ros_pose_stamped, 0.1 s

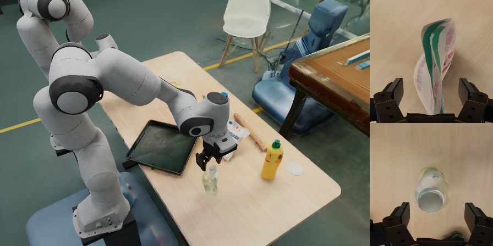R 399 -346 187, -1 -1 -100, -100 -9 1, 62. L 319 400 101, 25 -5 -97, -69 -71 -15, 62. Camera -35 -959 1121, 33 64 -69, 88 -47 0
right_pose: {position: {x: 0.3995, y: -0.3457, z: 0.1872}, orientation: {x: 0.737, y: -0.676, z: -0.002, w: 0.008}}
right_gripper: {position: 0.0616}
left_pose: {position: {x: 0.3192, y: 0.3996, z: 0.1011}, orientation: {x: -0.915, y: 0.383, z: -0.128, w: 0.027}}
left_gripper: {position: 0.0617}

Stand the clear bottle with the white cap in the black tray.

right_pose: {position: {x: 0.4058, y: -0.3467, z: 0.1655}, orientation: {x: 0.736, y: -0.677, z: 0.000, w: 0.001}}
right_gripper: {position: 0.0620}
left_pose: {position: {x: 0.3175, y: 0.3983, z: 0.1001}, orientation: {x: -0.915, y: 0.383, z: -0.126, w: 0.026}}
left_gripper: {position: 0.0616}
